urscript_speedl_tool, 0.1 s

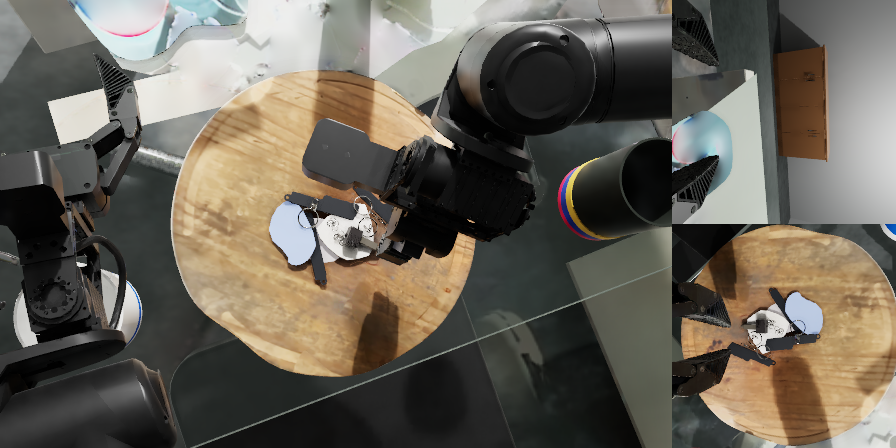R 180 759 96, 1 100 0, 35 0 93, 28. L -177 648 238, -21 24 95, 98 1 21, 95. Camera 867, 15 98 12, 99 -15 0

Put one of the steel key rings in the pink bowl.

speedl(in_tool([0.041, -0.025, 0.020, 0.00, 0.00, 0.00]), a=5) # right
rq_move(168) # right
speedl(in_tool([0.000, 0.000, 0.000, 0.00, 0.00, 0.00]), a=5) # left
rq_move(0) # left
